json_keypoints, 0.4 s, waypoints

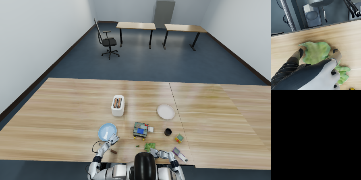R 152 -125 15, 0 -9 -100, 16 98 -9, 65, tips 13 61 138, 15 142 133, -5 80 89, -20 82 88, -33 86 82. L 256 239 81, 25 4 -97, 75 -64 16, 32, tips -5 77 133, -6 123 132, 7 81 87, 20 83 85, 34 87 79. Camera -50 65 1147, 68 1 -74, 6 -100 3
{"right": {"points": [151.2, -114.4, 134.2, 144.7, -167.0, 18.5, 158.6, -83.9, 10.9], "thumb": [13.2, 60.7, 137.6], "index": [14.7, 142.3, 133.0], "middle": [-5.3, 79.5, 89.2], "ring": [-19.7, 81.9, 87.7], "little": [-33.4, 85.6, 81.9]}, "left": {"points": [225.9, 233.3, 197.5, 275.4, 222.0, 85.7, 236.7, 255.4, 77.2], "thumb": [-4.7, 77.0, 132.6], "index": [-6.5, 123.1, 132.3], "middle": [6.8, 81.0, 87.0], "ring": [20.2, 82.7, 84.8], "little": [34.1, 87.2, 78.7]}}

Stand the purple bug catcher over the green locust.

{"right": {"points": [150.3, -116.9, 168.0, 144.3, -167.5, 50.7, 158.1, -80.6, 45.6], "thumb": [12.9, 61.5, 137.5]}, "left": {"points": [195.7, 185.1, 197.5, 238.2, 173.2, 84.5, 215.3, 199.5, 78.6], "thumb": [-4.8, 76.8, 132.6], "index": [-6.5, 123.3, 132.3]}}
